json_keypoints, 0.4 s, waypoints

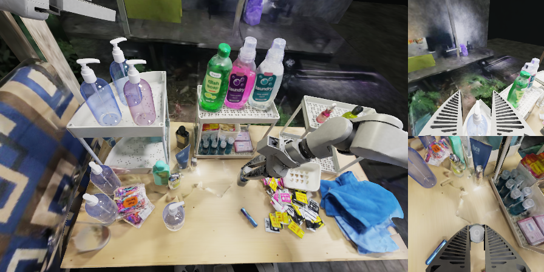R 509 -19 124, 15 40 -90, 94 -35 0, 31. L 719 397 563, 69 -56 -46, -63 -77 0, 65. Camera 248 234 753, 56 -14 -82, -11 -99 10
{"right": {"points": [491.1, -67.3, 232.3, 485.1, -9.9, 124.0, 532.5, -27.6, 123.9]}, "left": {"points": [637.0, 463.9, 618.5, 692.7, 363.9, 563.0, 746.2, 429.4, 563.1]}}

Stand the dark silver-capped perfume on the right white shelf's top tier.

{"right": {"points": [498.1, -160.3, 341.7, 506.7, -107.9, 233.6, 525.4, -114.9, 233.6]}, "left": {"points": [636.8, 463.6, 618.4, 692.3, 363.2, 562.9, 746.5, 429.6, 563.1]}}
